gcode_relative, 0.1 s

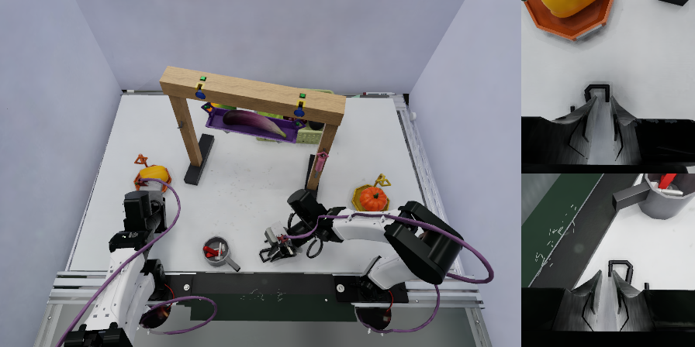R 83 -23 31, -42 78 -46, 89 46 -2, 14. L 205 324 32, 71 6 -70, 4 -100 -4, 18. Camera -172 21 944, 51 -1 -86, 0 -100 1

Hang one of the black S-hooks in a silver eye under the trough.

T1 G91 G1 X-0.2 Y1.0 Z-0.7 A0.1 B0.1 C0.1 S13.7
T2 G91 G1 X0.9 Y-0.1 Z-1.0 A0.0 B0.0 C0.0 S17.0
